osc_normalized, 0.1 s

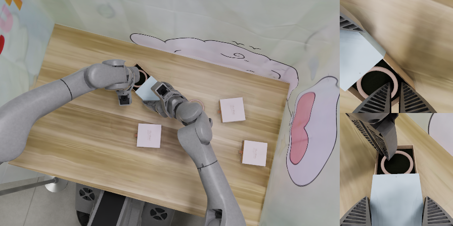R 597 -56 38, 27 50 -82, 87 -50 -2, 94. L 632 53 38, 22 7 -97, -33 94 0, 15. Camera 388 -177 1198, 13 4 -99, 25 -97 0

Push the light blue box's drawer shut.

[0.000, 0.000, 0.000, 0.000, 0.000, 0.000, -0.52, 0.000, 0.000, 0.000, 0.000, 0.000, 0.000, 0.65]
